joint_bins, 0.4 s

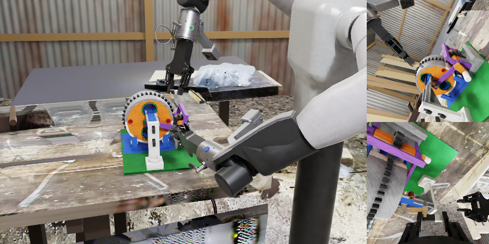R joints 128 20 -127 -95 -29 -43 17, 441 32 204, 23 37 -90, -64 76 14, 34. L joints -70 68 112 -85 13 -47 31, 445 172 129, 45 -89 -5, -38 -15 -91, 17. Camera 489 1137 531, -6 -93 -36, -100 6 0

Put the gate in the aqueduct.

131 102 125 138 187 166 188 0 128 128 128 128 128 128 128 57
